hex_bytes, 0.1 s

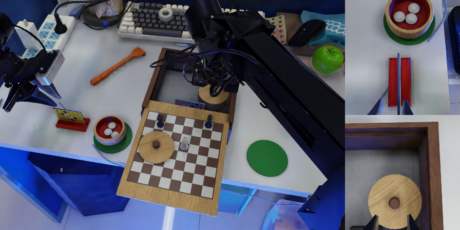R 97 483 433, 11 87 48, 97 0 -23, 25. L -269 517 410, 56 82 -11, -19 0 -98, 17. Camera 605, 0 82 58, 100 0 0

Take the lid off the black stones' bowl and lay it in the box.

7D97FB88D800800800B2A800812815800800800CC5
